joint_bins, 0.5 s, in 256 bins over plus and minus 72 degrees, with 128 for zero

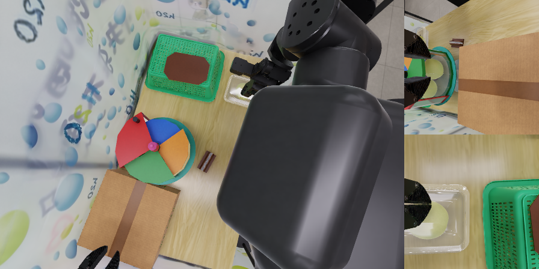R joints -32 -91 120 -132 -82 -13 -41, 60 -337 103, 21 -1 -98, -6 -100 -1, 0. L joints -66 90 -71 -116 -146 -12 74, 335 296 380, -11 -56 -82, 99 -11 -6, 27. Camera 156 19 973, 4 -15 -99, -97 -25 0

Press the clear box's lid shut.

128 132 128 132 127 126 128 0 128 128 128 128 128 128 128 67
